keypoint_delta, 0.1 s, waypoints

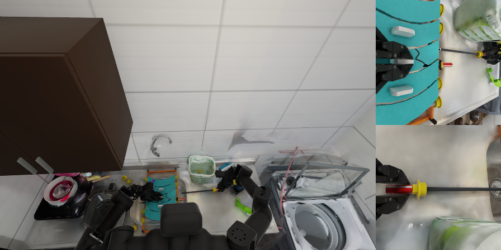R 283 1320 571, -35 92 -15, -8 13 99, 17. L -162 1270 483, 71 70 7, 9 0 -100, 8. Camera 1352, 2 72 70, 100 -3 0

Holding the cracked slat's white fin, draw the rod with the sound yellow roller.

R501508503500501511502498477 L501499500497503508498503492
